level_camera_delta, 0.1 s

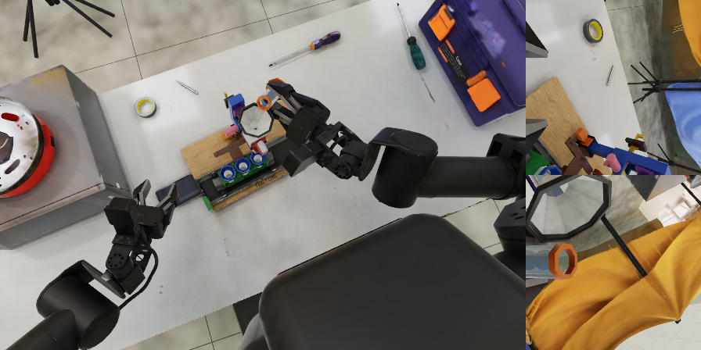R 19 575 280, -72 10 69, 34 -81 47, 28. L -242 703 105, 11 53 84, 99 0 -12, 57. Camera 893, 0 98 19, 100 0 0

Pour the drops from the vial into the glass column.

R500496500505499498472 L500500500500500500501
